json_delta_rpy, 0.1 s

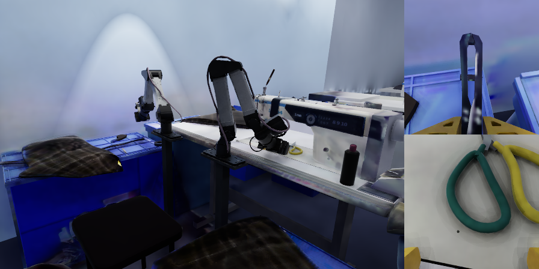R 238 -328 25, 82 16 -55, 18 -98 -1, 73. L 90 753 -17, 12 83 -55, 99 -14 0, 12. Camera -728 -972 410, 61 74 -28, 77 -63 1

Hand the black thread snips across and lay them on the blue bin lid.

{"right": {"grip": 0.79}, "left": {"position": {"x": -1.1, "y": 0.3, "z": -20.4}, "rotation": {"roll": 0.1, "pitch": 0.2, "yaw": 0.4}, "grip": 0.00}}
